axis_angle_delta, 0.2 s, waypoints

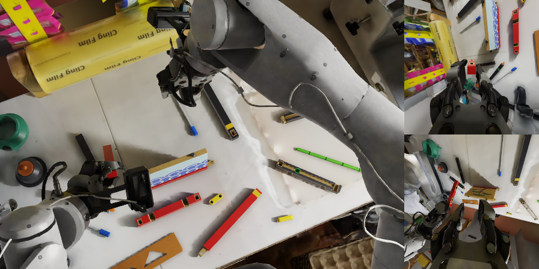R 519 -73 308, 12 38 -92, -9 -91 -40, 31. L 436 89 250, 46 -47 -75, -77 20 -60, 19. Camera 200 2 1063, 28 -12 -95, -39 -92 0

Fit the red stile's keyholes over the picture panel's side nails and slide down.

right position: 0.0 0.0 0.0; gripper: 3.2
left position: 0.1 0.3 -1.5; rotation: -0.08 0.97 0.25 5.7; gripper: 0.4
